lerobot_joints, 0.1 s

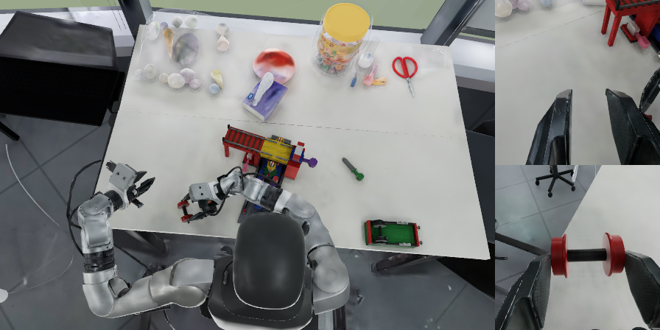R joints -79 4 70 40 40 11 49, 196 211 70, -37 78 -50, 91 42 -1, 54. L joints 24 67 55 -11 -49 40 -56, 244 311 174, 75 -42 -51, -50 -87 -1, 25. Camera -41 37 993, 39 2 -92, 9 -100 2
{"right_j1.pos": -78.7, "right_j2.pos": 3.6, "right_j3.pos": 70.4, "right_j4.pos": 39.5, "right_j5.pos": 39.7, "right_j6.pos": 11.4, "right_j7.pos": 49.4, "right_grip.pos": 63, "left_j1.pos": 23.8, "left_j2.pos": 66.6, "left_j3.pos": 54.6, "left_j4.pos": -11.2, "left_j5.pos": -48.5, "left_j6.pos": 40.1, "left_j7.pos": -56.3, "left_grip.pos": 29}

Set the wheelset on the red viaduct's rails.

{"right_j1.pos": -80.0, "right_j2.pos": -4.7, "right_j3.pos": 68.0, "right_j4.pos": 30.2, "right_j5.pos": 42.8, "right_j6.pos": 17.2, "right_j7.pos": 47.5, "right_grip.pos": 46, "left_j1.pos": 23.8, "left_j2.pos": 66.6, "left_j3.pos": 54.6, "left_j4.pos": -11.2, "left_j5.pos": -48.5, "left_j6.pos": 40.1, "left_j7.pos": -56.3, "left_grip.pos": 29}
